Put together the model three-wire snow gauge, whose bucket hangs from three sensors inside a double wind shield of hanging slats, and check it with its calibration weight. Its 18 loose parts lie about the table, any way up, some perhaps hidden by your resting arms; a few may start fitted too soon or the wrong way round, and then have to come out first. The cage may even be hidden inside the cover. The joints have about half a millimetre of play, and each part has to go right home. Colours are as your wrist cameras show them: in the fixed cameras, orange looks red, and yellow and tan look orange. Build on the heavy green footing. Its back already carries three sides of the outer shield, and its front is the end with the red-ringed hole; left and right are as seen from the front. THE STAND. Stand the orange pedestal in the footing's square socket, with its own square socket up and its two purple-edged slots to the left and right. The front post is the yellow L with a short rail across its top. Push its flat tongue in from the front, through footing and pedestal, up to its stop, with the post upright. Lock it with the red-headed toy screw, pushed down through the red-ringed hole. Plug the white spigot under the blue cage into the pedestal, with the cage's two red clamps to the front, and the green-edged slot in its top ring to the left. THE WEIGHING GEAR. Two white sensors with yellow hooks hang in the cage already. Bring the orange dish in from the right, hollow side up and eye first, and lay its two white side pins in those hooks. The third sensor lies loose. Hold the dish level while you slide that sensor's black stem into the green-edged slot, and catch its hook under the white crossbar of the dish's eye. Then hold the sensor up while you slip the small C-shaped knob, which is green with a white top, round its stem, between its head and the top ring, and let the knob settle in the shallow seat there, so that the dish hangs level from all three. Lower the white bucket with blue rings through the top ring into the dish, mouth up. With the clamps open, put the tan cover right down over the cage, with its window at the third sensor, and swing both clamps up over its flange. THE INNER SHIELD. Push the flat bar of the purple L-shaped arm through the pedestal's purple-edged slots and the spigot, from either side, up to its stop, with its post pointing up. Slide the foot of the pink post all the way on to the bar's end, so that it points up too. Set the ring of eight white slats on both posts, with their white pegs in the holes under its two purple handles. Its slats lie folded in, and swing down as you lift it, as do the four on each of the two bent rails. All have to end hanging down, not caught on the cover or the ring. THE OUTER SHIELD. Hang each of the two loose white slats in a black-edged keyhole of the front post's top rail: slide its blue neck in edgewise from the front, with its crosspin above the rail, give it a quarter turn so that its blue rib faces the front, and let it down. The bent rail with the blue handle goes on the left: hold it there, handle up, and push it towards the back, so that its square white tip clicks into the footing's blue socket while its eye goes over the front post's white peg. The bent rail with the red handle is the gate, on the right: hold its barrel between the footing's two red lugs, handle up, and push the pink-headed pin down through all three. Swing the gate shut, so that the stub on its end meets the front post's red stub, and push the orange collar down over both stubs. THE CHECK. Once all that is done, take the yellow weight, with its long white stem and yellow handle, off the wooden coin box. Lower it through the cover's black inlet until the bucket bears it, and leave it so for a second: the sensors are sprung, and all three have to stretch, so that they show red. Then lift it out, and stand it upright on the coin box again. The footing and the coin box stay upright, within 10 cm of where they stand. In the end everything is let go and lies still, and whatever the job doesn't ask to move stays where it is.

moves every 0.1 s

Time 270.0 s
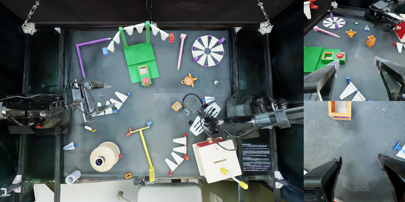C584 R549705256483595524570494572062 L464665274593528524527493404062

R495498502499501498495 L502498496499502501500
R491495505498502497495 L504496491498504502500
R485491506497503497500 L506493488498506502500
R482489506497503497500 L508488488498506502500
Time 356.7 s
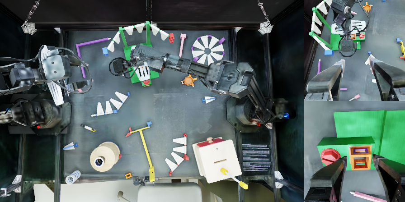C584 R490706308501600502477498597044 L453634287567569527525513404042

L517485498506505494500
L514487499505504495500
L514487499505505495500
L515485499505505495500
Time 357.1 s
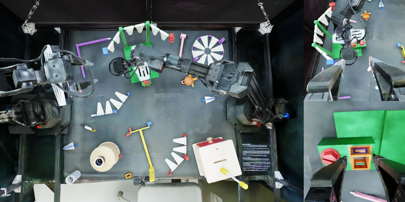C584 R490706308501600502477498597044 L457631287571565528521518404042

L516484498505505494500
L517484496505505494500
L516484497506505494500
L513486497505504495500
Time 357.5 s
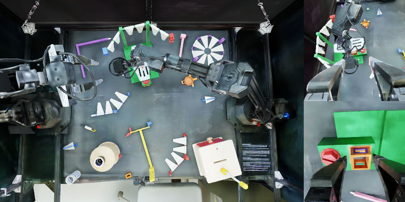C584 R490706308501600502477498597044 L462627286575560527518522404042

L513485497505504495500
L514483496506505494500
L515483496506505494500
L515483496506505494500
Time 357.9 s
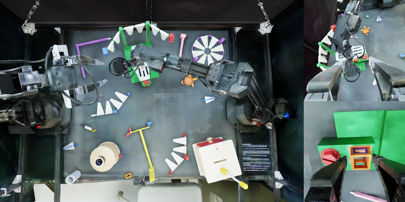C584 R490706308501600502477498597044 L466624285580554527514527405042

L515482495506505494500
L513484496505504494500
L513484496505504494495
L515485496505504494495
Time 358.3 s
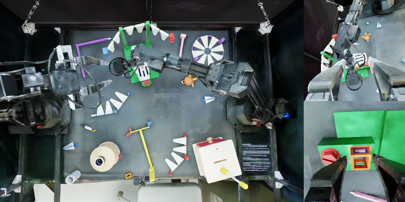C584 R490706308500600502477498597044 L471621284583549526511532406039

L516485496505504494500
L516484496505504494500
L516485496506504494500
L516484496506504493500
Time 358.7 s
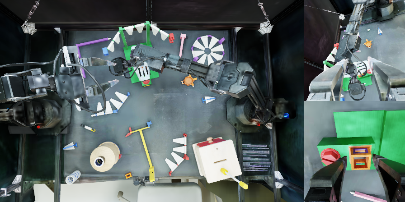C584 R490706308500600502477498597044 L476618283587543525509537407037

L512487496504503495500
L512489498503502495500
L515492499504501495500
L517493499504502495500
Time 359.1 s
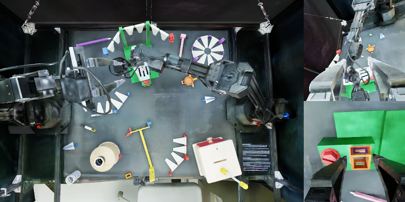C584 R490706308500600502477498597044 L481617283589538525508541409037

L518493498504502495500
L517493499503501495500
L518492498503502495500
L518492498503502495500
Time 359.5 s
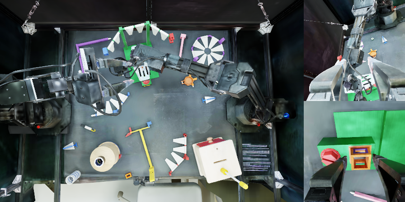C584 R490706308500600502477498597044 L487618283590535525508544411037

L515492498503501495500
L515493497503502495500
L515494496503502495500
L516496496502502496500
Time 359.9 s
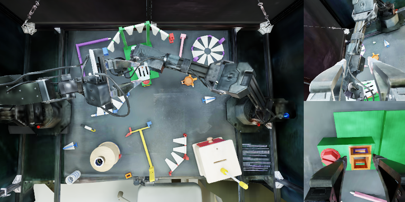C584 R490706308500600502477498597044 L492618283592531525508547412037

L516496495502503496500
L516496495502503495500
L516496495502503495500
L516496494503503495500
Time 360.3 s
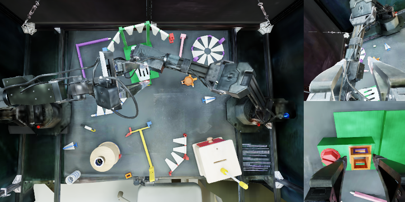C584 R490706308500600502477498597044 L498620282593528523507549413037

L515496495502502496500
L514497493502503496500
L514497492502504496500
L514496491501504495500
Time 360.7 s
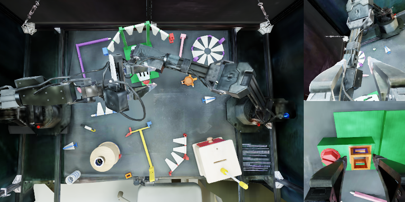C584 R490706308500600502477498597044 L503623281594526521505551414037

L514498491501504496500
L513497490502504496500
L513498489502504496500
L513497490502504496500
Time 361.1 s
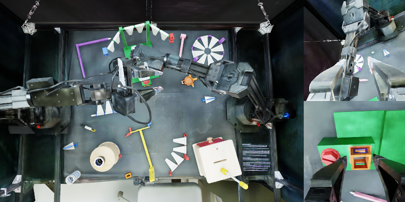C584 R490706308500600502477498597044 L507626279596524518503553415037

L513497491501504496500
L512497490501505496500
L511496489500505496500
L511497488500505496500
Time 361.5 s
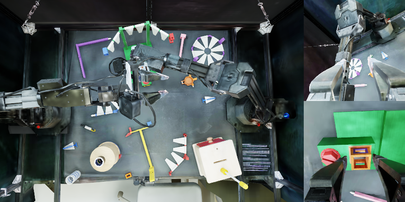C584 R490706308500600502477498597044 L512629276597522513499554416037

L510497487500505496500
L511498487501505496500
L510498487501506496500
L510499487501506497500
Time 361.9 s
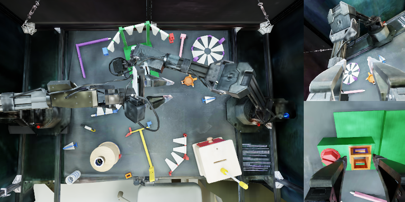C584 R490706308500600502477498597044 L516632273598520508496555416037

L509498488500505497500
R501496500 L508498488500505498500
R500491501 L508498487500506497500
R500489501 L508498486501506497500
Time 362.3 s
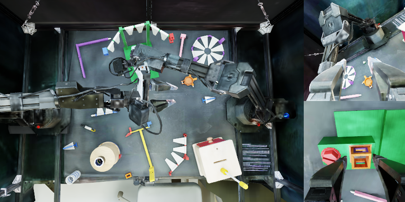C584 R490705308501600502477499597044 L519635270598520503491555417037

R499486500 L508498485501506497500
R499485500 L507499486500506497500
R498485500 L507498485499506497500
R499485501 L508497486499505497500
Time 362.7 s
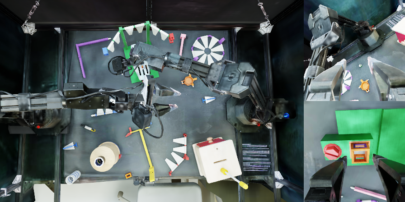C584 R490702308501600502477498597044 L521639266598520497487555418037

R499486501 L507497487500505497500
R500484499 L506497486499505497500
R502483497501501501500 L505497486499506497500
R504482497 L505498485499506497500
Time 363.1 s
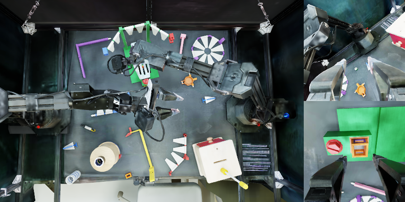C584 R490697308500600502477498597044 L524643262598520491481555419037

R505483496500502500500 L505498485499506497500
R507486495 L505499485499505498500
R507486495500502499500 L504499485499505498500
R506485495 L504499485499506498500
